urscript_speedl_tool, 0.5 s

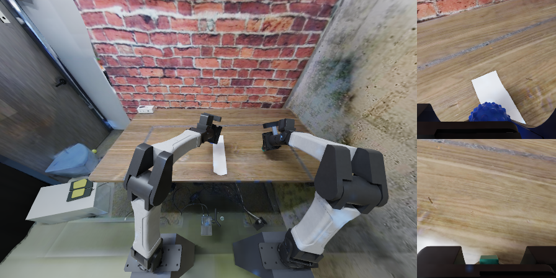R 350 562 462, -11 77 63, 98 -3 21, 23. L 21 515 501, 34 59 73, 91 1 -43, 53. Camera 624, 0 72 70, 100 1 0

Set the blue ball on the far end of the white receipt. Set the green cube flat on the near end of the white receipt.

speedl(in_tool([-0.001, -0.018, -0.002, 0.01, -0.01, -0.02]), a=5) # right
rq_move(208) # right
speedl(in_tool([0.003, 0.000, 0.007, 0.00, 0.00, 0.00]), a=5) # left
rq_move(92) # left
